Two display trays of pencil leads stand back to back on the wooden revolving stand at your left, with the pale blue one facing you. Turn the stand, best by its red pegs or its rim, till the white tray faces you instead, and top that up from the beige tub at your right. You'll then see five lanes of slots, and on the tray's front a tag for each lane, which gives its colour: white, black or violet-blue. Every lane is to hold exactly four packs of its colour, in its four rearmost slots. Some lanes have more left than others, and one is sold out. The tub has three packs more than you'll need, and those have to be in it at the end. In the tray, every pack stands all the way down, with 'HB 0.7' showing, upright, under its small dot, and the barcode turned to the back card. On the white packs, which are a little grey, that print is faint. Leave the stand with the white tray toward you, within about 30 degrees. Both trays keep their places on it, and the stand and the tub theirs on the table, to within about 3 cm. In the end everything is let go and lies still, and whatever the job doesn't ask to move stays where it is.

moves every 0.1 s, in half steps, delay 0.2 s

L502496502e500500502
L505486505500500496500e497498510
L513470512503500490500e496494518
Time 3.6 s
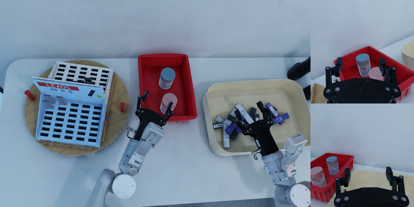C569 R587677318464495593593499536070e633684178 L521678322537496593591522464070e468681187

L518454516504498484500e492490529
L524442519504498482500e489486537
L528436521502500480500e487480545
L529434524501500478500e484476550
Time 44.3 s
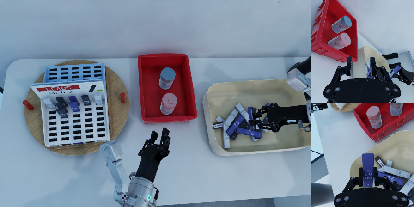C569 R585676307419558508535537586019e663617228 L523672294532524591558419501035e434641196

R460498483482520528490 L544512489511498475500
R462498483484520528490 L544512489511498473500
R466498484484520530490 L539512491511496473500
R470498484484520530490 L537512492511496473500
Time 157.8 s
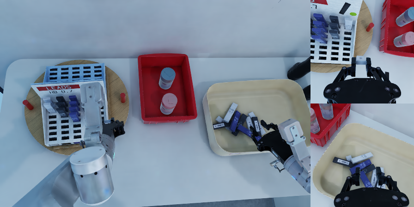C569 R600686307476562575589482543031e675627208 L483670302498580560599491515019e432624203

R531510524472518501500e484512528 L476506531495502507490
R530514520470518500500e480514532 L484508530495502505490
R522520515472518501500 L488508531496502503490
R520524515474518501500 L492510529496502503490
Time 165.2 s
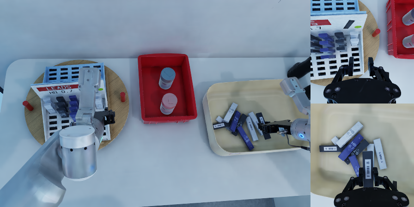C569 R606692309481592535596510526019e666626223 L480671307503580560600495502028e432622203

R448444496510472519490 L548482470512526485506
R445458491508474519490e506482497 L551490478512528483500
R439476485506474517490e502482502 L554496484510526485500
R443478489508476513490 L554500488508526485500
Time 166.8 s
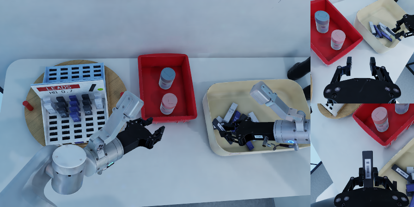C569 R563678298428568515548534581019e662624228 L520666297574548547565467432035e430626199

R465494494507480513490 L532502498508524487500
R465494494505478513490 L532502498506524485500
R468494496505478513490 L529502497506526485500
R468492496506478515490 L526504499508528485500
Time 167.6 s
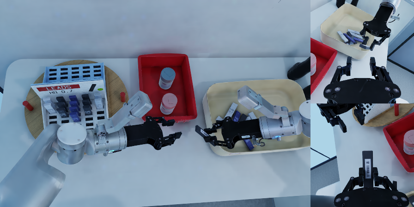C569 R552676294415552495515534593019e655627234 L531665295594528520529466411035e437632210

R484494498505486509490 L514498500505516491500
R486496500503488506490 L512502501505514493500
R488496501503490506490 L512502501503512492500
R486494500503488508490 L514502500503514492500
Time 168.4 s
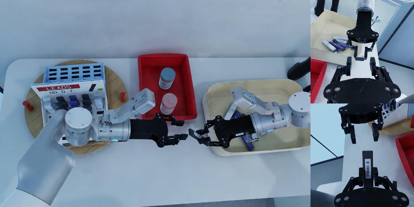C569 R547675293412544483497531595019e648629239 L535665294599517503508469405035e444636219

R494498503 L506500503
R498496502
R498496502
R500496502
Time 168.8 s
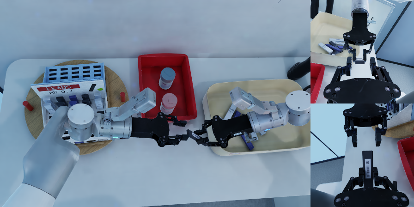C569 R546676293412543482495530595019e647629239 L536665294599516500505470405035e446636221

R500496502
R500496502
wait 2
L504506498500500502493
L510512497501502506493
L513514495501502506495
L513510495500502504500
L511512495500502504500
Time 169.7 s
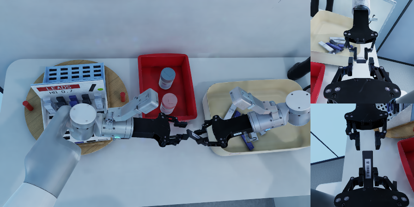C569 R546675293412543482495530595019e647629239 L538667294598518500506471404029e447636221

L513512495499504506500
L511510495499504506500
L506504499
hold
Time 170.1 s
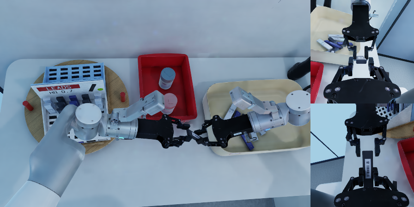C569 R546675293412543482495530595019e647629239 L540669294598522498505471404029e448636222

L500500500500500500480
L500502498500500500480
L500502498500500500487
L500500500500500500491
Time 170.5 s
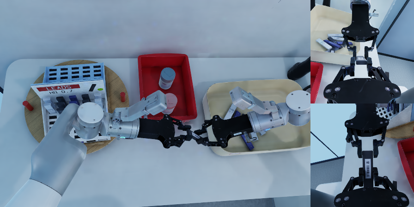C569 R546675293412543482495530595019e647629239 L540669294598522498504471404019e448636223

L500500500500500500491
L500500500500500500491
L500500500
L500500500
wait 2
R500500500500498500514
R500500500500498500513
R500500502500500500510
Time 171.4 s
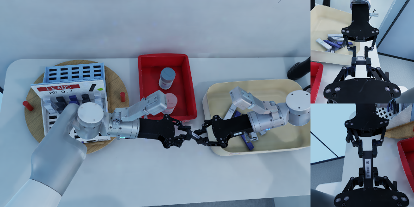C569 R546675293412543481495530595021e647629239 L540669294597522498504471404019e448636223

hold
hold
hold
hold
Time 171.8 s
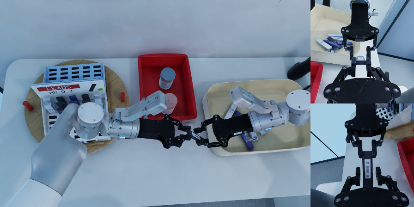C569 R547675293412543481494530595030e648629239 L539669293597522498504471404019e447635222

R526488505 L477484503500498500490
R553474510 L453466508500496502490
R544480515 L463470510
R544486517500506496500 L457484509497484508490
R552488516501508494500 L441496505492472513490
R542488515501506494500 L449494502497480510490
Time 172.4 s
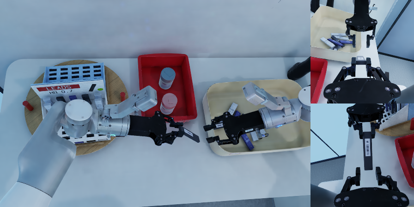C569 R554672294412544481495531595030e650627238 L533666295597525503511470405019e444633219

R542500519499512490500 L450494500497480510490
R551508526498518486500 L441500503492470513490
R565512532498522482500 L423500503492464517490
R561514532498524482500 L423500501492466517490
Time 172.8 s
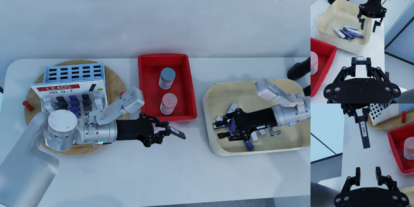C569 R564672299414550489506532595030e654624235 L521666296592534520531467411019e436629209

R557514529498524482500 L425496501492466517490
R555514527498522482500 L425498503492466517490
R553512527498520482500 L427496501494466517490
R551512526498520484500 L427498501492466517490
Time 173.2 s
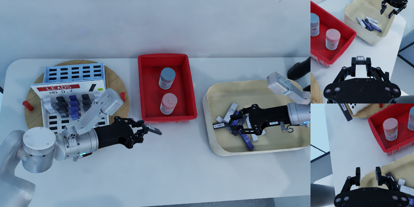C569 R575675305421561502526531591030e659622232 L506667297579547539557467424019e430624197

R549512526500520484500 L429498502492468517490
R549512524500520484500 L431498502494468515490
R547512524498518486500 L435496502494470515490
R545512524498518486500 L436498500492470515490
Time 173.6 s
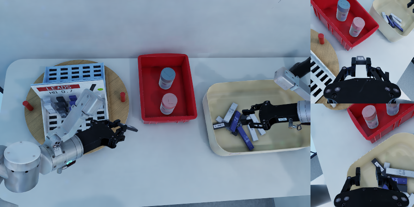C569 R586679311431571513544528585030e661620230 L489668298559560554579472445019e427621188

R544512523498518484500 L439496503494472513490
R542510521500518486500 L441498501494474513490
R538514521500518486500 L445498501494474513490
R536518518498518486500 L447496502494474513490
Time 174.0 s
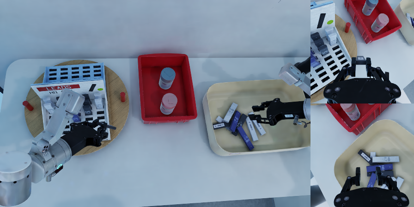C569 R594681315440577519556524579030e662619229 L478669298542568560590477462019e426619184

R529520514497518488500 L449496502494476513490
R525522513497518488500 L451496502495478511490
R521528509497516488500 L455498503495478511490
R517530506497516488500 L457498503497478512490
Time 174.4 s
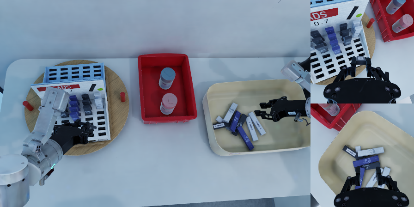C569 R602686319453584527570517569030e662619229 L465670298522574563597486483019e426618182

R512530503497514488500 L463498504497482510490
R510530503497514490500 L465498504495482509490
R508530503497512490500 L467500508495484509490
R506530501497512490500 L470502513495486507490
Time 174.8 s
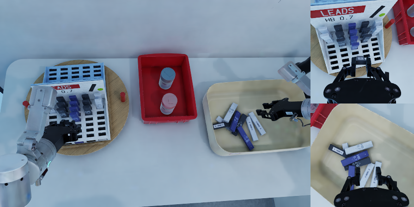C569 R605691321463588530578512562030e661621229 L458670299508578562600492496019e426618183

R504528498497512492500 L476508517493486505490
R502526498497510494500 L483512520491490505490
R504526498497508494500e493496507 L491514523492494503490
R504524500499508494500e493490509 L495514524494494501490
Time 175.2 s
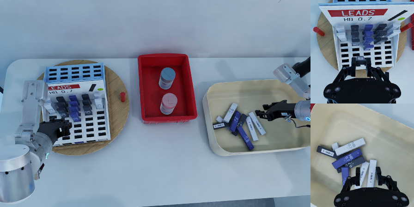C569 R607697322472591532584507554030e660623231 L452672302498581558600497507019e427619189

R508510503501506494500 L498508514
R504506502500506496500 L501506512496498502490
R502510502498506496500 L497508512494498501490
R498512500 L501506512e506490519
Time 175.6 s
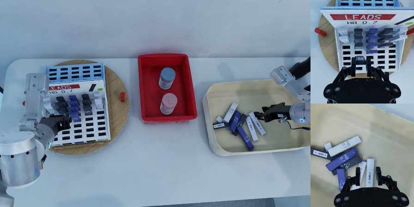C569 R609699322477592533587504550030e659623232 L451674304496583555600498510019e428620193

R500512500498504496500e493488507 L499506510498498502490e504488517
R504512500498506496500e493484507 L498502514498498502490
R504504502 L501500512
R503504504500504496500 L499502510498498500490
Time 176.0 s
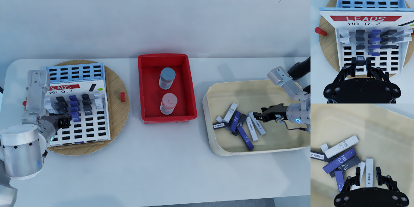C569 R609702322481593532588502547030e658622233 L450676307495585553599499511019e429619197

R504508502500504496500 L497506510496498502490
R500506498 L499504506
R500504498e498492502 L503500504
Re498492502
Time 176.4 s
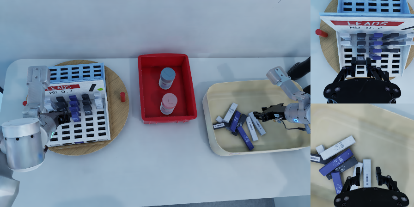C569 R610703323483593533589500546030e657622233 L450677308494586551599500512019e430619199

hold
hold
hold
hold
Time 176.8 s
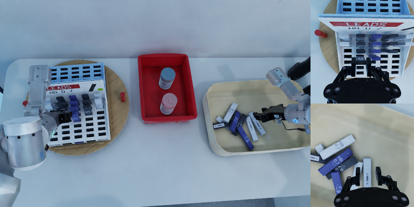C569 R610703322483593533589500545030e656621234 L450677308494586551599500512019e430619200

hold
R498504504498500500500
R495508507496500500500
R495508507
R497508508496500498500
R499510508495500495500e478484519
